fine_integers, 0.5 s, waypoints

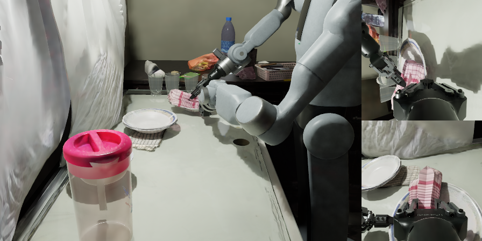R 452 -382 55, 73 27 -63, 18 -96 -22, 36. L 403 -308 28, 23 -83 -50, -13 48 -87, 3. Camera 359 1105 553, 8 -92 -38, -100 -9 0
45210,-38154,5472,-26129,-1032,-11796,3635,40254,-30842,2760,-3423,25894,-14919,314

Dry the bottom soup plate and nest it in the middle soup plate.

39035,-37489,5851,-26964,-973,-9543,3122,39994,-30993,2759,-3375,25903,-14950,0
